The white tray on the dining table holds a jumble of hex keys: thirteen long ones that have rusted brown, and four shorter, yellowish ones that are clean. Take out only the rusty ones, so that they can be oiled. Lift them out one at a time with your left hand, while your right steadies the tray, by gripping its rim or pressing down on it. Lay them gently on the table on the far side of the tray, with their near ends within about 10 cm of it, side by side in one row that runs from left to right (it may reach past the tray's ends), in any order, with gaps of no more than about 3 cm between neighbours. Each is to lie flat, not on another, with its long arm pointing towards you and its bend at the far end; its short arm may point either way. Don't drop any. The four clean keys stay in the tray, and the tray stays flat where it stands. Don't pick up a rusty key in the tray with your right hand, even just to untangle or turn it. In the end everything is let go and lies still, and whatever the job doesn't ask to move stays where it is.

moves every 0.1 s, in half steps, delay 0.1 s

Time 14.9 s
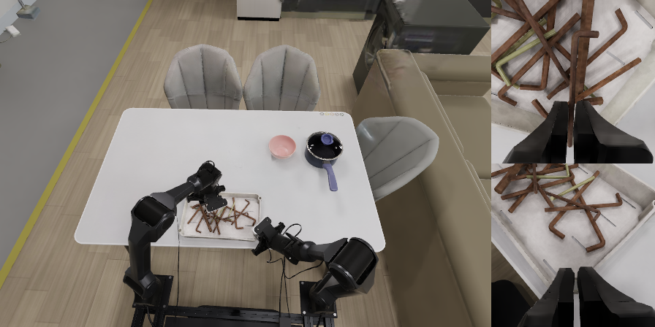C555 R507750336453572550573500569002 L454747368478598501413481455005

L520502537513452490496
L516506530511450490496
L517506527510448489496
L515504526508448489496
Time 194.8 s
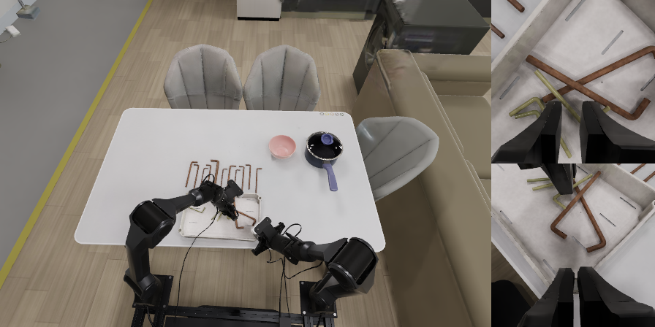C555 R507750336453572550573500569002 L481755363521597512555498416016

L499472498512548512500
L499472498512548512500
L499474498512548512500
L499476498512548512500
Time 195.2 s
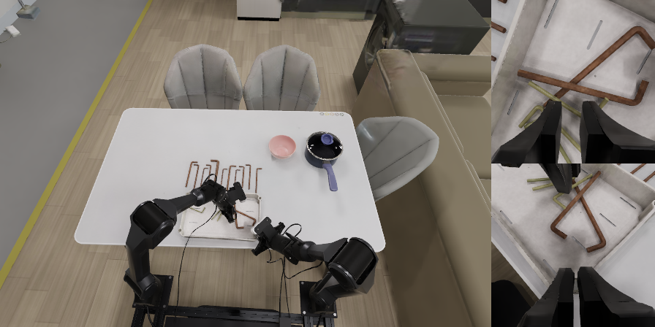C555 R507750336453572550573500569002 L481753362519597512530506405016

L499476498510548513500
L499478498510548513500
L498480496509548514500
L497482495509548514500
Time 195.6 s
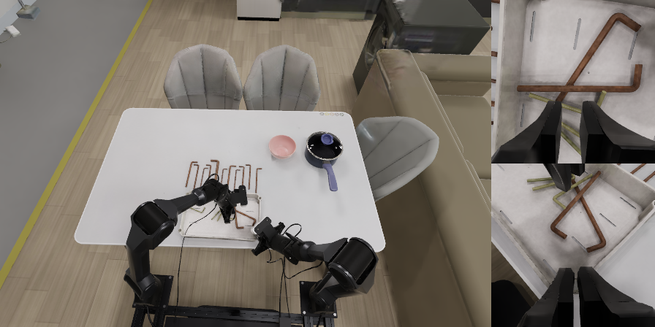C555 R507750336453572550573500569002 L482752362517598512504512401016

L499484494509548514500
L497486495509548514500
L497488495507548514500
L497488495507550514500
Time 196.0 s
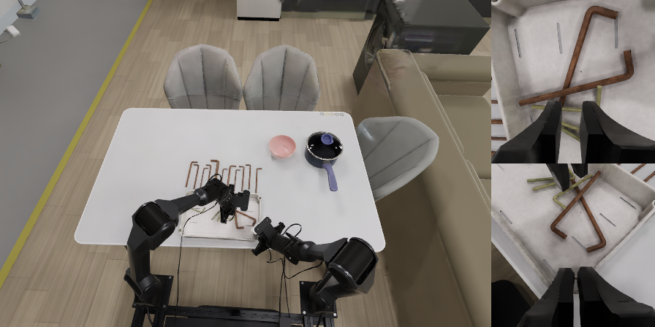C555 R507750336453572550573500569002 L483751362515598512477515404016

L497488495507550514500
L497488495507548514500
L497490493507548514500
L497488493505548515500
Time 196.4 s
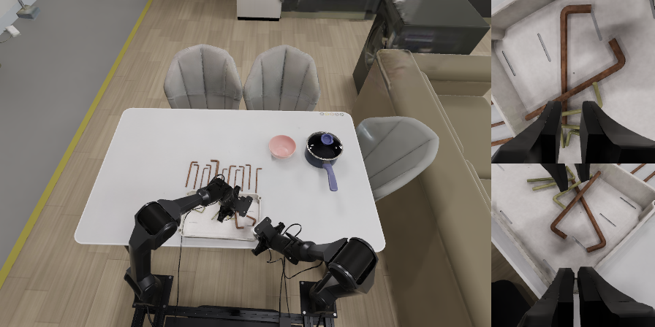C555 R507750336453572550573500569002 L484751361513599511450516415016

L495488494505548515500
L495488494505548515500
L495490494505548515500
L495490494505548515500
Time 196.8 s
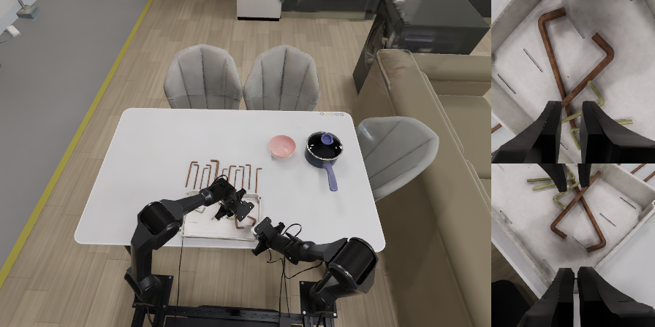C555 R507750336453572550573500569002 L485751361510599511429515432016

L493490494505548515500
L493492494503548516500
L492494493502548514500
L492494493502548514500
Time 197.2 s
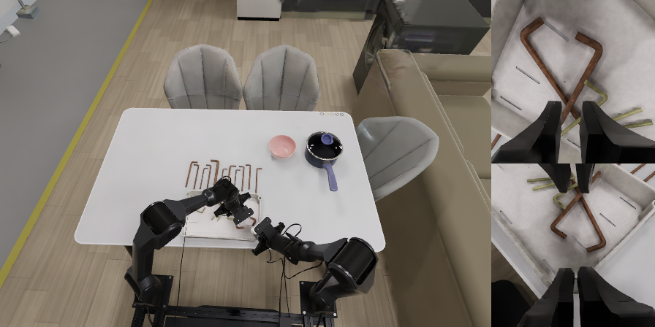C555 R507750336453572550573500569002 L486752360508599511412512454016

L490498493501536513500
L491502495501522511500
L489504496500512509500
L489504496501508506500
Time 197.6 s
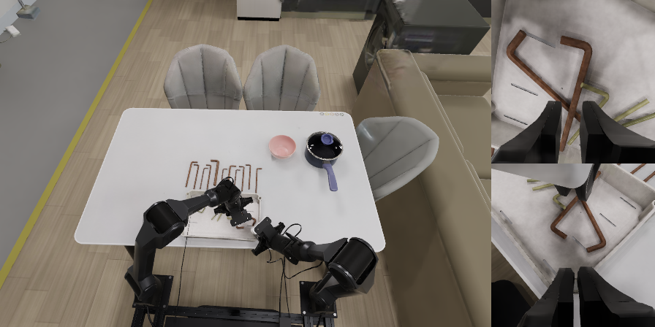C555 R507750336453572550573500569002 L486754360506599510405509471016

L489502496501506506500
L490496498502504504500
L488494497
L487492495
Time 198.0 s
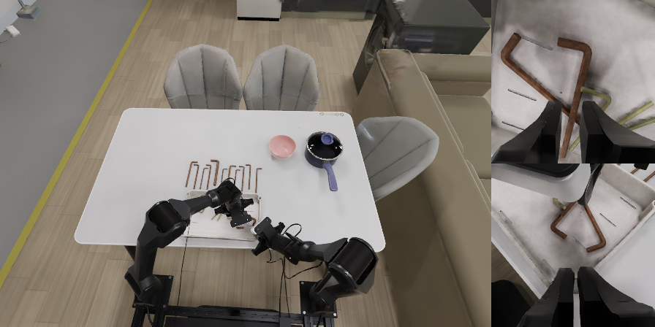C555 R507750336453572550573500569002 L487756360506599510404508474016

L485492496
L484492494
L487490495
L490490498
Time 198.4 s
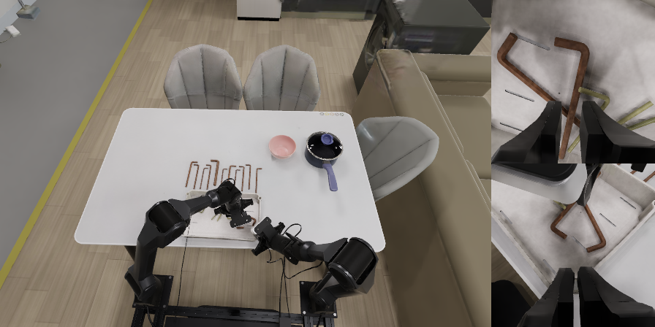C555 R507750336453572550573500569002 L486756360505599510404508474016

L495490498
L496494500
hold
hold
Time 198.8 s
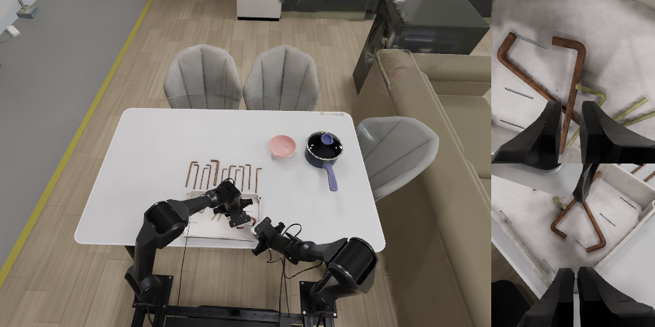C555 R507750336453572550573500569002 L486755360505599511404507474016

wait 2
L501508502
L501514502
L502518504
L502524504
L504528505498500501500
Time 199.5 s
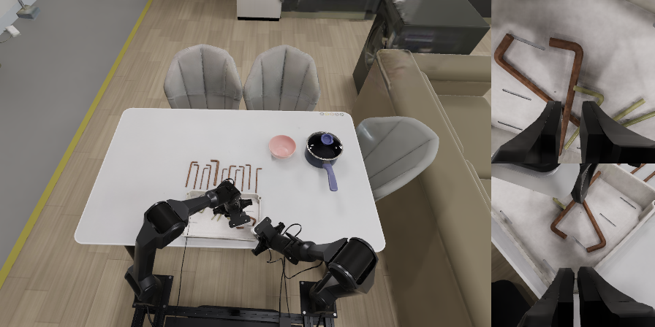C555 R507750336453572550573500569002 L485755359504599510404507474016

L504526505
L504522505
L505518506
L505516506
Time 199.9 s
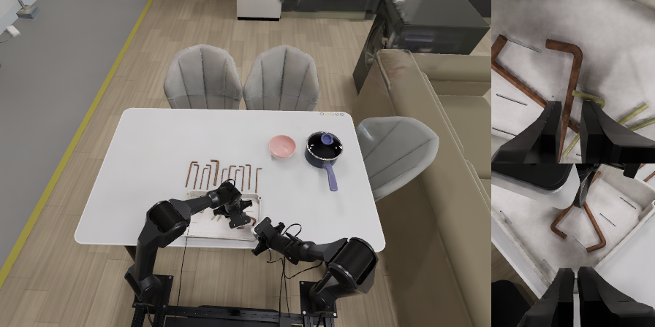C555 R507750336453572550573500569002 L485758359503600509403506474016

L505516506
L504516505
L504516505
L504514505
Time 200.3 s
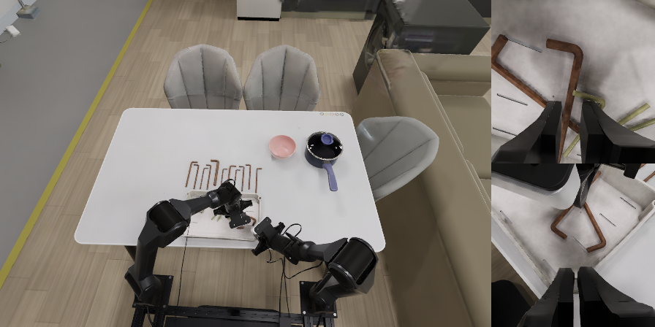C555 R507750336453572550573500569002 L485758359504599510403506475016

L503514505
L502514504
L502514504
L501514502
L501514502
L503506501
L504496498
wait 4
L500506500
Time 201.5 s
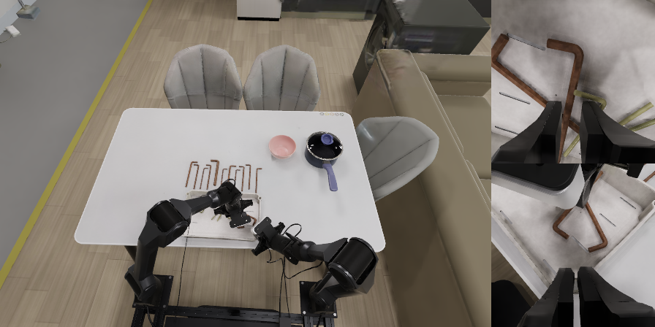C555 R507750336453572550573500569002 L486758360504599510403506475016

L501512502
L501512502
L501514502
L500518500
L502518499
L502516499
L501516502
L501516502
L500516500
L500516500
L500516500
L500516500
L500500500499502503500
L501482502497502508500
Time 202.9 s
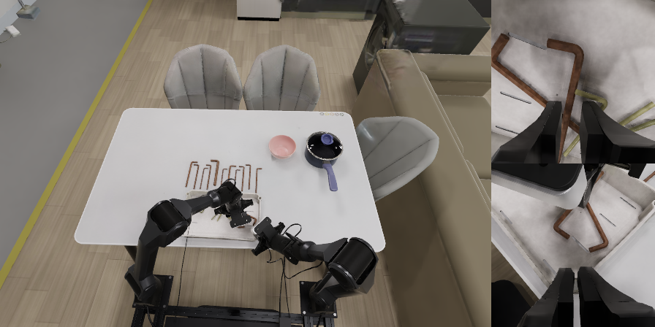C555 R507750336453572550573500569002 L486758360504599510403506475016

L502478508498502510500
L501476513498502510500
L501482506
L498488501
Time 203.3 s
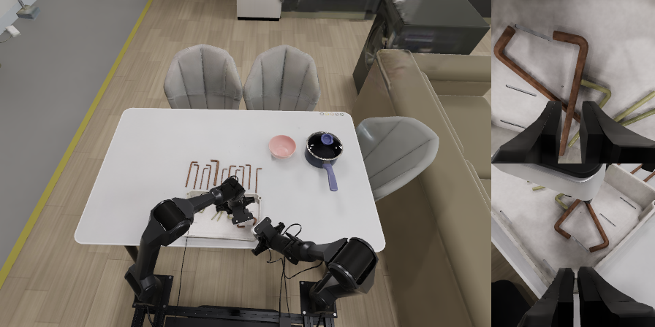C555 R507750336453572550573500569002 L487756362500600509403503475016

L496492497
L499494498
L499494498
L499494498
L499494498
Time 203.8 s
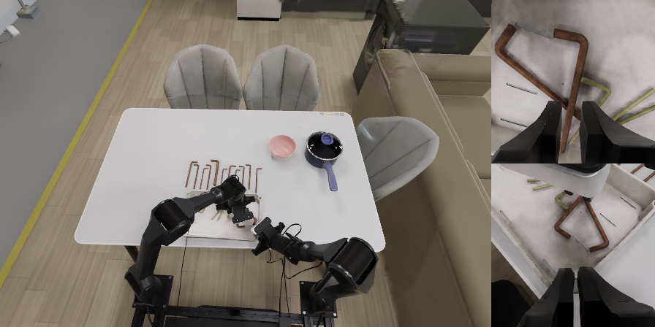C555 R507750336453572550573500569002 L487755362499600508403502475016

L499494498
L502494499
L502494499
L503494501
L501496502
L501496502
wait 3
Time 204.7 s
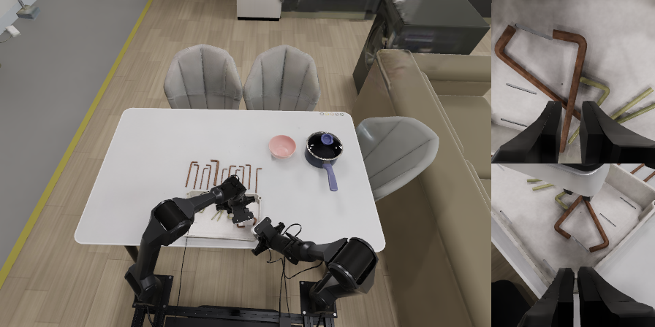C555 R507750336453572550573500569002 L487755362499600509403501475016

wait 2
L500508500
L501514502
L501518502
L501522502
L499528503
L498530501
L497528499
L495528498
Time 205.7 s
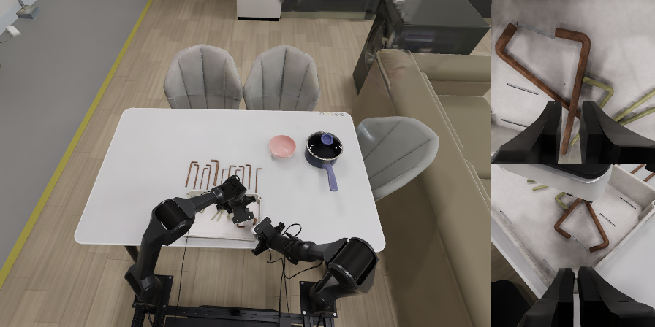C555 R507750336453572550573500569002 L487756363500600509403502476016

L495524498
L495522498
L495520498
L495518498
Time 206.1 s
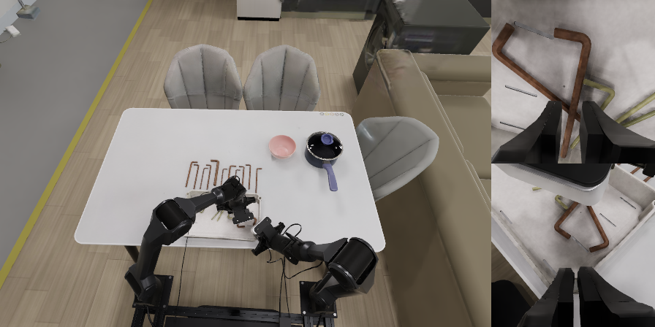C555 R507750336453572550573500569002 L487757363500600509403502476016

L495518498
L495514498
L497508499
hold
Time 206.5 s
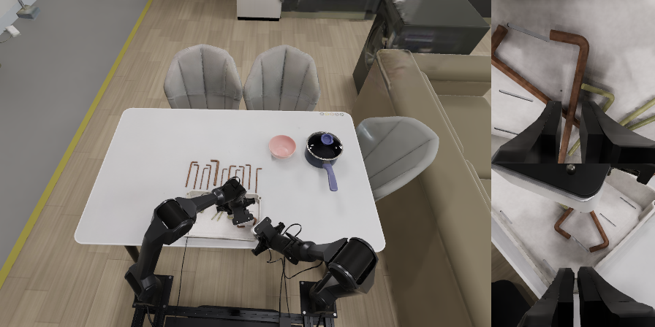C555 R507750336453572550573500569002 L487759362499600508403501476016

hold
hold
L500502500500500500485
L500502500500500500485
L499502498500500500495
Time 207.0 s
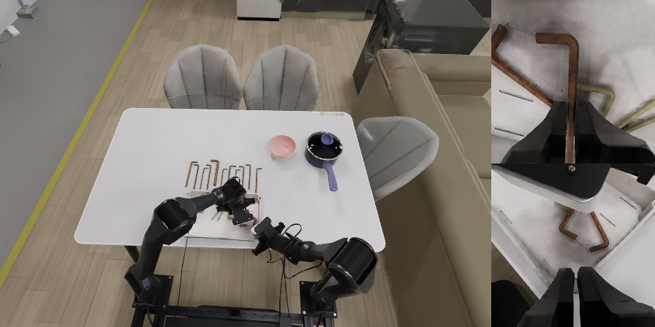C555 R507750336453572550573500569002 L487759363499600509403501476006

L499502498500500500495
L499502498500500500495
hold
hold
L507496492
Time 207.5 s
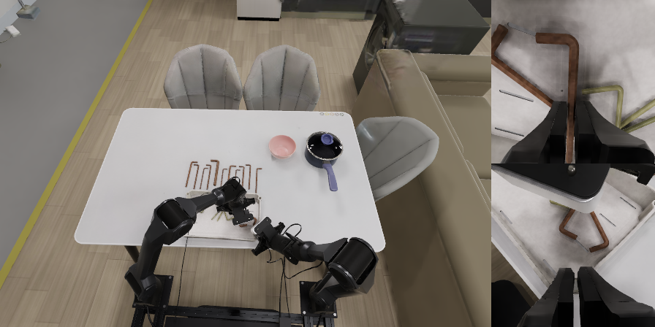C555 R507750336453572550573500569002 L487759363499600509403502476006

L516492486
L514476487
L514462487
L514448491
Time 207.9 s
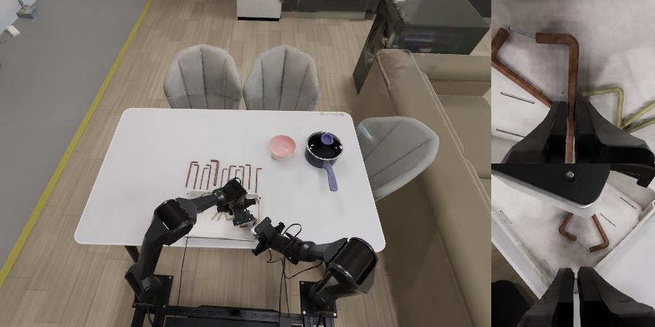C555 R507750336453572550573500569002 L487759362498600509403501476006

L513436499
L512428501
L511428499
L510444498
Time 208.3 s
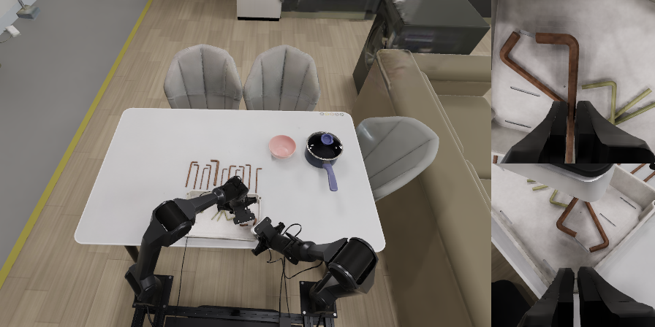C555 R507750336453572550573500569002 L488753361497600509403499476006

L510458498
L510470498
L513474499
L513474499
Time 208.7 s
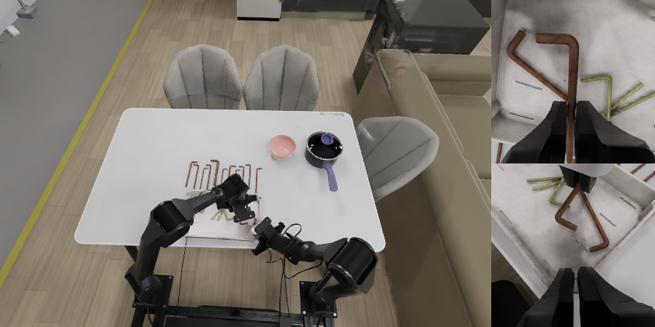C555 R507750336453572550573500569002 L488750361497600509403499476006

L513474499
L510480498
L506486499
L504494498
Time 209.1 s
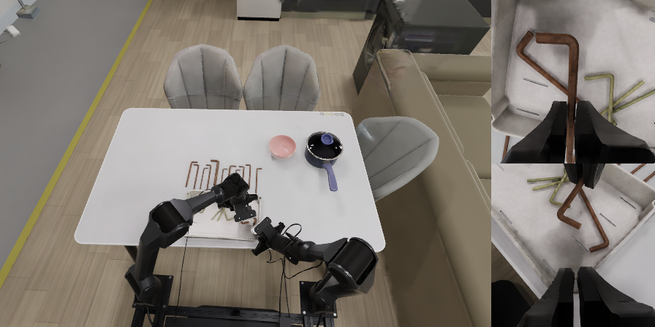C555 R507750336453572550573500569002 L489747361499600509403501476006

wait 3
L476500520500492500495
L452500538499482498495
L453500535499482498495
L446504536499472498495
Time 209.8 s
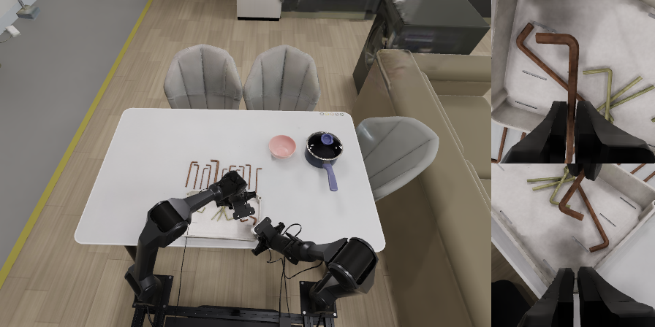C555 R507750336453572550573500569002 L486746364499600509404502472006

L448506535499464498495
L453508531500454496495
L454508530499448494495
L458508528499448494495
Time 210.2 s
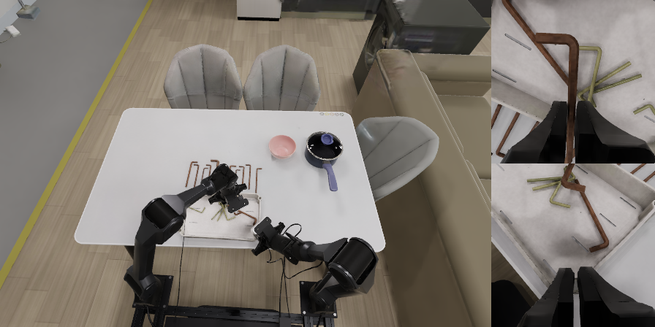C555 R507750336453572550573500569002 L479746369498600508411502454006

L463506529499448494495
L463506529499448494495
L464506528499448494495
L463506529499448494495
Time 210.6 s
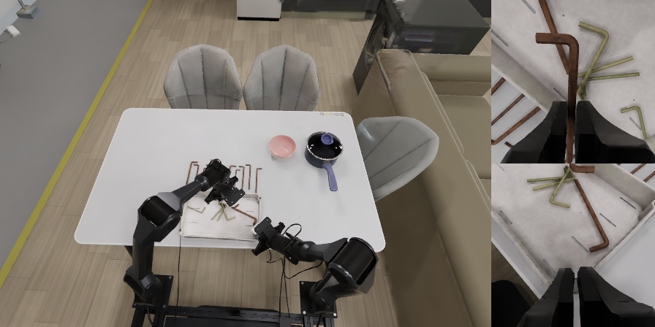C555 R507750336453572550573500569002 L473746373499600508427504432006

L464506528499448494495
L464506528501446493495
L465506530501446493495
L465506530501446493495
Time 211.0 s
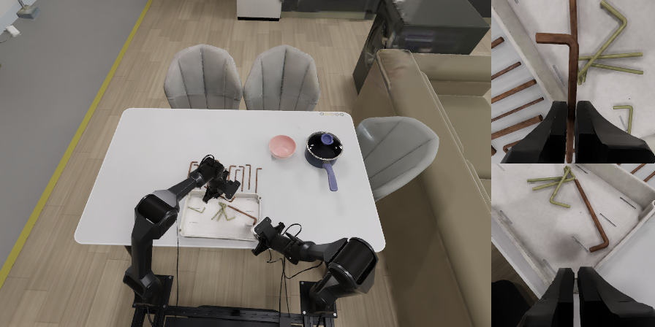C555 R507750336453572550573500569002 L467746377499600507449506414006

L463506530499448494495
L466506531499448494495
L466508531499448494495
L465512530500448496495
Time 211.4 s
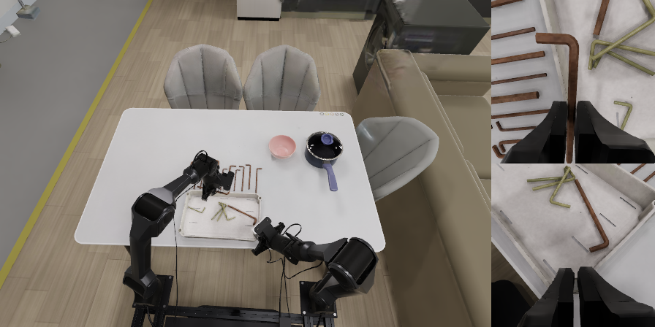C555 R507750336453572550573500569002 L462745381500600508475508404006

L463512529498448496495
L463512529497446495495
L463510529497446495495
L463512529497446495495
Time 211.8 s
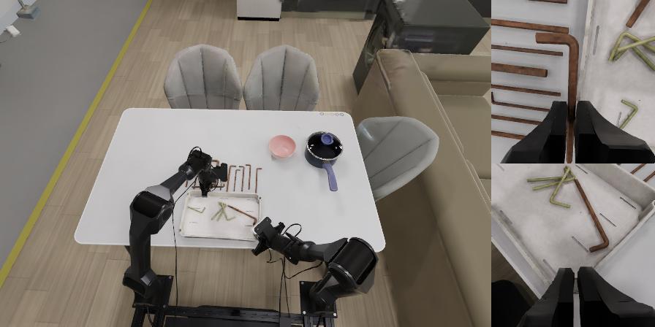C555 R507750336453572550573500569002 L457745386500600508502508400006

L463512529497448495495
L463510529499448494495
L463510529500448496495
L463510529500448496495
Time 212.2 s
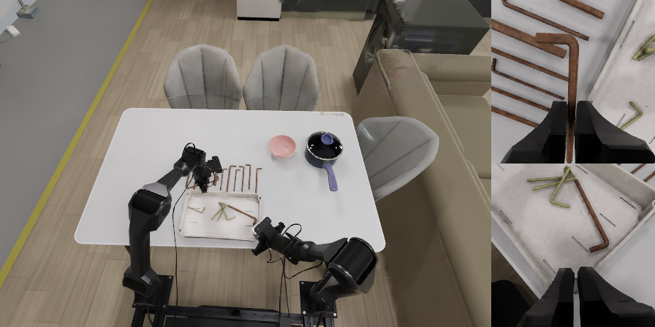C555 R507750336453572550573500569002 L451746390500600507530507405006

L463510530497446495495
L463508529497448495495
L461508529499446494495
L463508529499448494495
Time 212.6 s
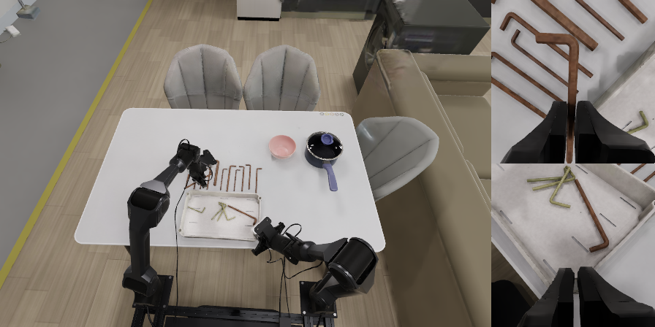C555 R507750336453572550573500569002 L446746394500600507555506417006

L463508529499446494495
L463508529500448496495
L463508529500448496495
L461506529500448496495
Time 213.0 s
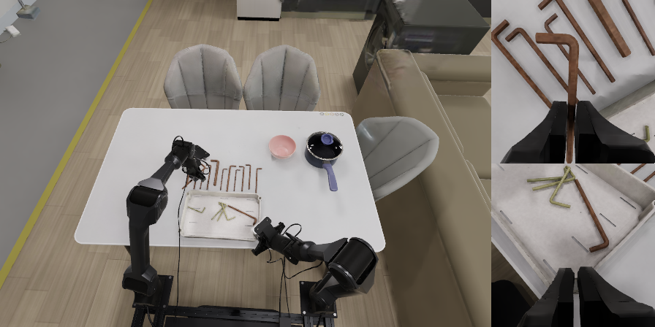C555 R507750336453572550573500569002 L441746398500600507576504435006

L461506529499448494495
L459504530499446494495
L459504530502446495495
L454506533504448494495
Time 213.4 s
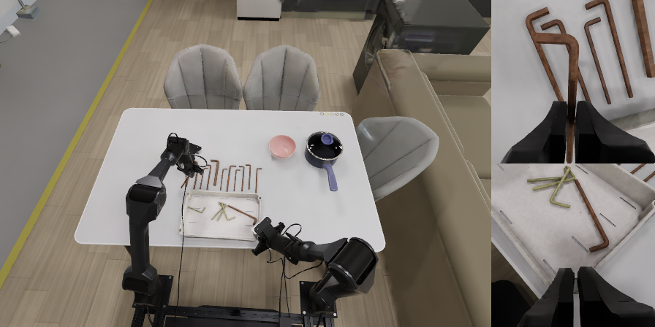C555 R507750336453572550573500569002 L435747402500600506591502458006

L449506537504448494495
L449516537504458494495
L455524532503468496495
L464528526501476497495
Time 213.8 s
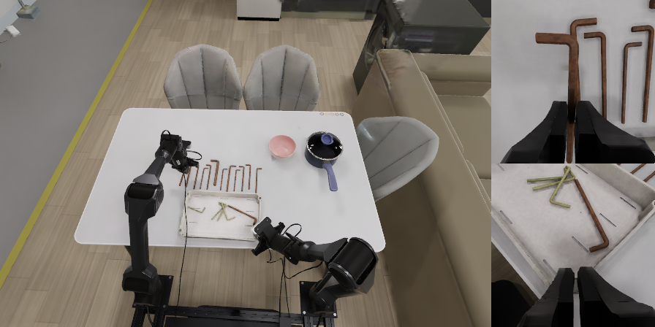C555 R507750336453572550573500569002 L428748407501600507598500482006

L472524524502482499495
L482514522502488499495
L487512515502492499495
L491512509
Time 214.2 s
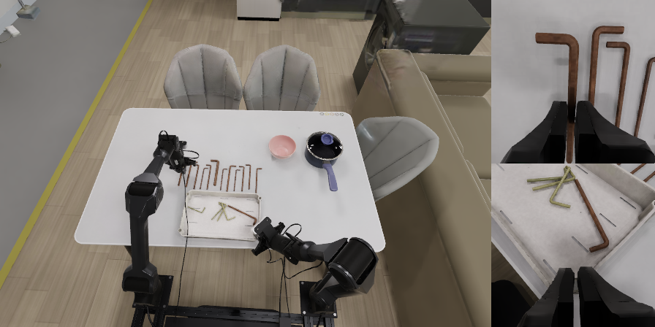C555 R507750336453572550573500569002 L425752410501600506600500490006

L490514507
L491516509
L491520509500496500495
L493518508
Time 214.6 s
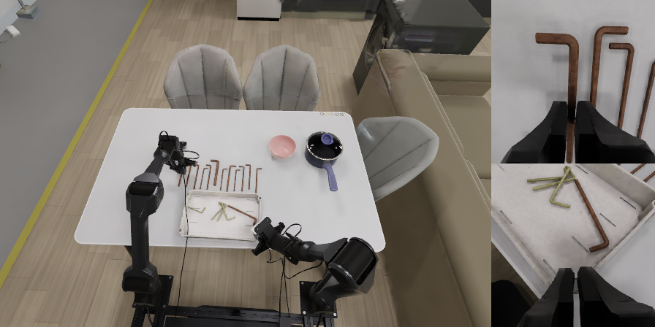C555 R507750336453572550573500569002 L425754410501600505600500490006

L493512508
L493502508
L493498508504496500495
L493498510504496500495
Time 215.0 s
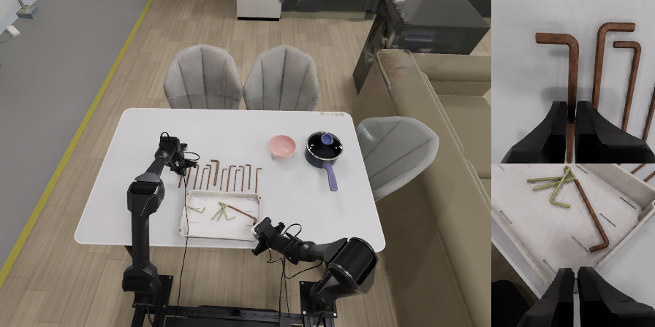C555 R507750336453572550573500569002 L425757410501600504600500491006

L493498510504496500495
L493498508
L494498507
L495498504
hold
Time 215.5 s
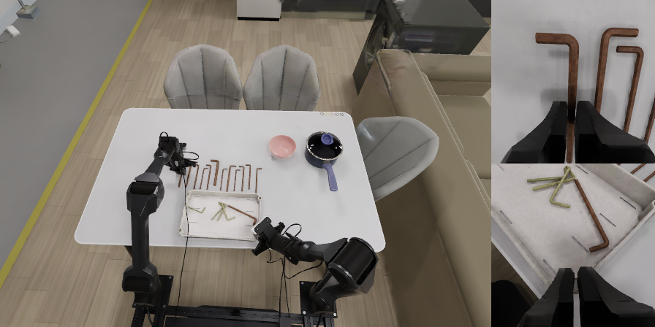C555 R507750336453572550573500569002 L424757411501600505600500492006

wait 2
L500506500
L500512500
L500516500
L498520496
L499522494
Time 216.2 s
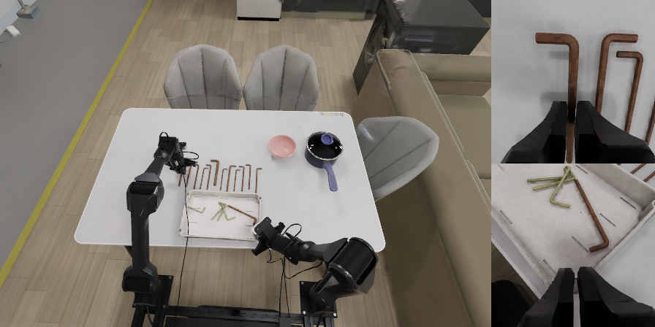C555 R507750336453572550573500569002 L424757412501600507600500492006

L498520492
L498514492
L499510494
L499508494498500501514
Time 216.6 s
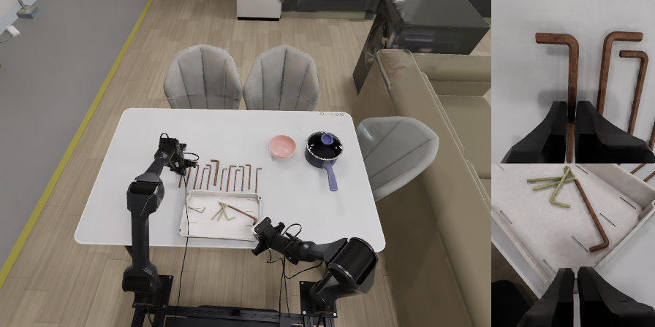C555 R507750336453572550573500569002 L424759411501600507600500492006

L499508494498500501508
L499508494
L500506496
L501504497
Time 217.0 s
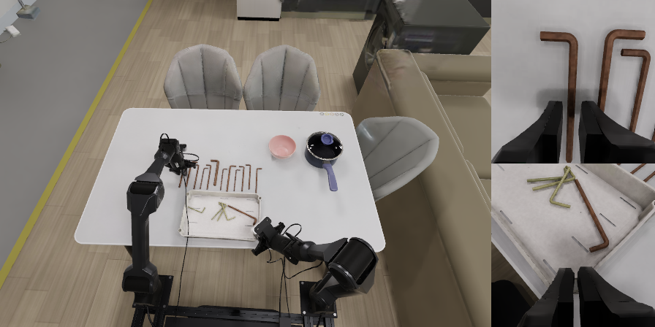C555 R507750336453572550573500569002 L424759411501600507600500493014

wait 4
L508466494502502499506
L516432488503506501506
L537428471501518502500
L560438459499532503500
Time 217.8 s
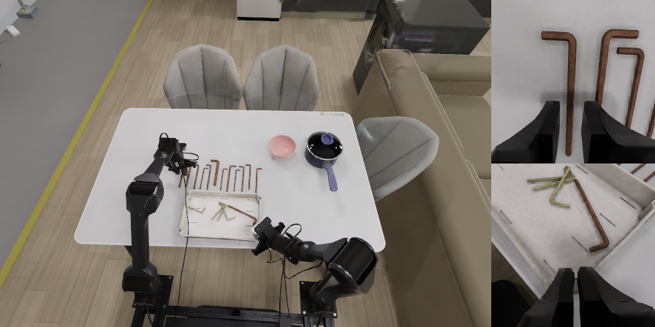C555 R507750336453572550573500569002 L424755410501600507600500492019

L557462460498532501500
L555480461496540502500
L553488462495544503500
L553492462496550502500
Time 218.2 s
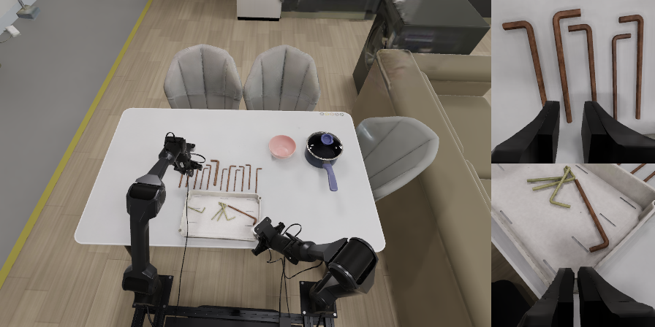C555 R507750336453572550573500569002 L433749404501600506597500474019

L557492460496554502500
L558494459498554501500
L559494461500554500500
L560494463500554500500
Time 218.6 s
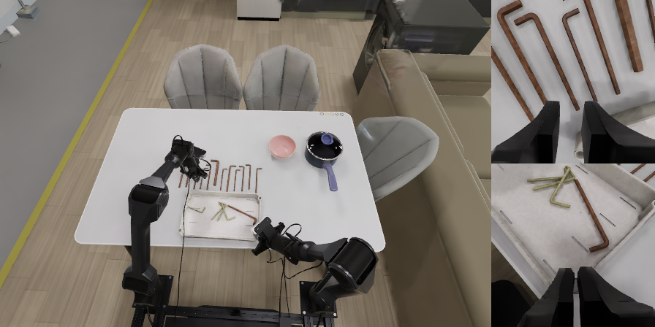C555 R507750336453572550573500569002 L441749398501600503586501448019

L560494463499552498500
L560494463499552498500
L560496463499552498500
L562496462499554498500
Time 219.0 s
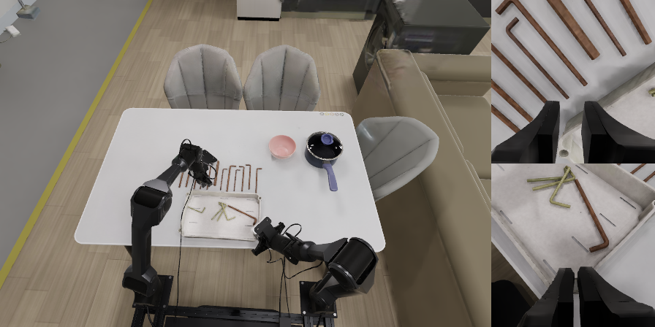C555 R507750336453572550573500569002 L450748392502600502567500426019

L561498460499554498500
L561498460498554496500
L559498461498552496500
L561498460498552496500
